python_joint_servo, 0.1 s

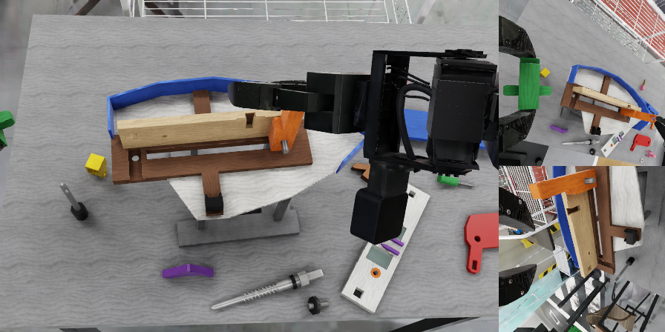R joints -90 -65 85 -122 41 -24 35, 478 -62 344, 49 59 -64, -34 80 49, 47. L joints -69 74 -54 -119 54 61 -49, 454 231 321, 23 -54 -81, -92 -39 -1, 68. Camera 153 3 867, 40 -10 -91, -6 -99 8
right.servo_j([-1.566, -1.137, 1.491, -2.130, 0.716, -0.418, 0.608])
right.gripper.move(0.047)
left.servo_j([-1.198, 1.291, -0.948, -2.075, 0.943, 1.058, -0.856])
left.gripper.move(0.068)

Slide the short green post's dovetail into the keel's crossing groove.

right.servo_j([-1.522, -1.176, 1.474, -2.254, 0.537, -0.154, 0.755])
right.gripper.move(0.048)
left.servo_j([-1.217, 1.405, -0.860, -2.204, 1.152, 1.112, -0.785])
left.gripper.move(0.026)
